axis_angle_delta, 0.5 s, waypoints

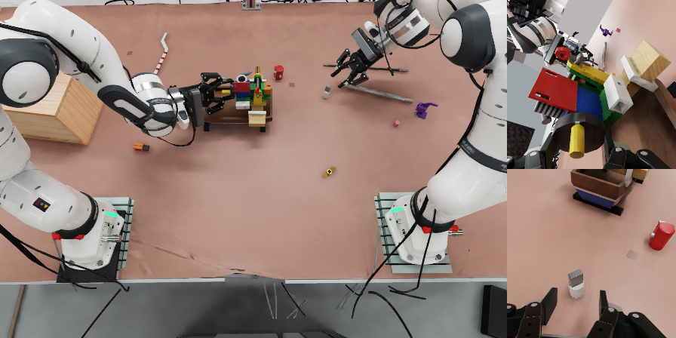R 510 -321 78, -26 68 -69, 92 39 3, 51. L 418 75 160, 39 -89 -22, -50 -1 -86, 56. Camera -225 8 1027, 37 -1 -93, -2 -100 0

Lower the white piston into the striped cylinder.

right position: -0.3 -0.7 -1.3; rotation: -0.79 0.47 0.38 2.8; gripper: 5.1
left position: 0.0 0.0 0.0; rotation: -0.14 0.66 0.74 0.4; gripper: 1.6
